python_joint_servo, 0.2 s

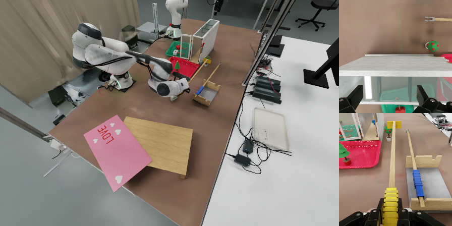R joints -76 55 70 -120 2 134 -101, 574 -455 159, 4 79 -61, 100 -5 0, 24. L joints -48 2 22 -99 0 100 -22, 519 291 403, -1 1 -100, -4 -100 -1, 87. Camera 846 -1158 864, -30 51 -81, 87 48 -2
right.servo_j([-1.330, 0.959, 1.223, -2.094, 0.036, 2.332, -1.757])
right.gripper.move(0.024)
left.servo_j([-0.829, 0.029, 0.383, -1.732, -0.001, 1.744, -0.385])
left.gripper.move(0.087)

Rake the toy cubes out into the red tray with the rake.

right.servo_j([-1.649, 0.869, 1.347, -2.401, 0.047, 2.366, -1.839])
right.gripper.move(0.000)
left.gripper.move(0.088)
